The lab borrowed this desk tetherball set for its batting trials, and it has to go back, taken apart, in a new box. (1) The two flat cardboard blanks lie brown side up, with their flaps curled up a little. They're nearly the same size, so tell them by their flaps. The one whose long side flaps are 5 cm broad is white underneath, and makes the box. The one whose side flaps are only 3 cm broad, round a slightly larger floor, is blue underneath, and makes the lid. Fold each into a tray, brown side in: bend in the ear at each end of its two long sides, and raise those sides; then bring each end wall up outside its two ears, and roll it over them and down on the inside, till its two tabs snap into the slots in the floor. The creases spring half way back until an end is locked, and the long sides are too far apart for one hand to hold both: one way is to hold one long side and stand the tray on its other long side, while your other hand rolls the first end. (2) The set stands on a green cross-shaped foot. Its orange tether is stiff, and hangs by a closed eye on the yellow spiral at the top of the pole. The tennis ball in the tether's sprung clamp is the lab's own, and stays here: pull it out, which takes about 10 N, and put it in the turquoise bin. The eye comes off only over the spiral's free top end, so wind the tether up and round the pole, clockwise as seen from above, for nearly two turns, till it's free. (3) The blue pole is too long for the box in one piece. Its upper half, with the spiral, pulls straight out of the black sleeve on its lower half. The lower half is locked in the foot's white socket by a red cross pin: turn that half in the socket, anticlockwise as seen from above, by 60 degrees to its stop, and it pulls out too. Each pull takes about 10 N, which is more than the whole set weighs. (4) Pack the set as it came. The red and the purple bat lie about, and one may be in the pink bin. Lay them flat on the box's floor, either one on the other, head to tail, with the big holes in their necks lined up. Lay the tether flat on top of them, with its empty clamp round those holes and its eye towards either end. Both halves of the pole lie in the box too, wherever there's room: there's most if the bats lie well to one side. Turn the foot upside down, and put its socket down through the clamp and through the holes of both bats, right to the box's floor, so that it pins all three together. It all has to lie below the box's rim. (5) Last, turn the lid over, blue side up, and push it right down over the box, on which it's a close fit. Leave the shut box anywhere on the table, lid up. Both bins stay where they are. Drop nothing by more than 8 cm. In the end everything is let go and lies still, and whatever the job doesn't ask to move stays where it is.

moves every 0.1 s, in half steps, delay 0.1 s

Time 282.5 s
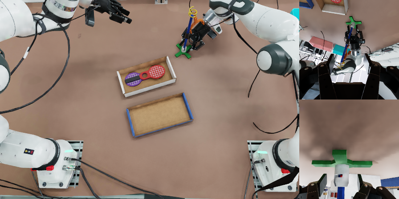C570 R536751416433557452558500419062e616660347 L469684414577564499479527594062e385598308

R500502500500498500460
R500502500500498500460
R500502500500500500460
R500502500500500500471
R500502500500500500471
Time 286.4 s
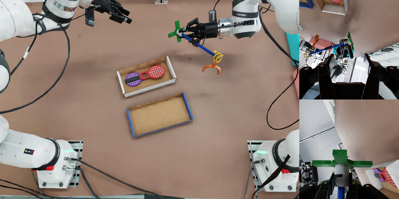C570 R527714415402522505518590460029e631619333 L469684414577564499479527594062e385598308

R496434494552494501490
R496438494552494499490
R496438494552494497490
R496440492552494497490
R498442490554494495490
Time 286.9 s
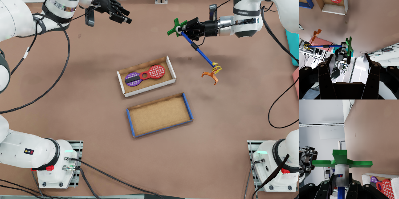C570 R525708414402520507520598494029e631615330 L469684414577564499479527594062e385598308

R498446488554494493490
R498448488552494491490
R498448488552492491490
R498448486552492489490
R496452486552492489490
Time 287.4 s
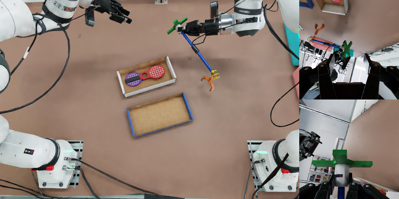C570 R525704412403523507524593529029e630611326 L469684414577564499479527594062e385598308

R496454484552492487490
R494454484552492487490
R494454484552494487490
R494454484552494487490
R494456484552492487490
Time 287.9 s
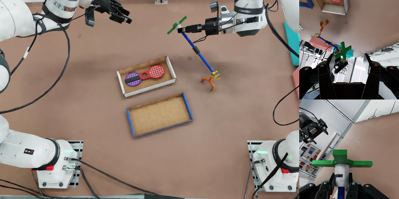C570 R524701409404528509527576559029e629607321 L469684414577564499479527594062e385598308

R494458484552492487490
R494458486552492487490
R494462488552492487490
R494464488554490487490
R494468490554490487490
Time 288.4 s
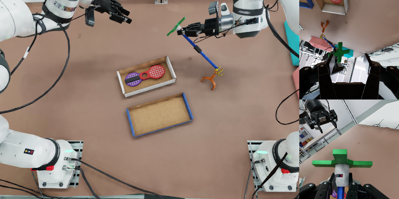C570 R524699406406533512528550582029e627603316 L469684414577564499479527594062e385598308

R492470490552490487490
R492472492552490487490
R490474492552490487490
R490472492552490487490
R490472492552488485490
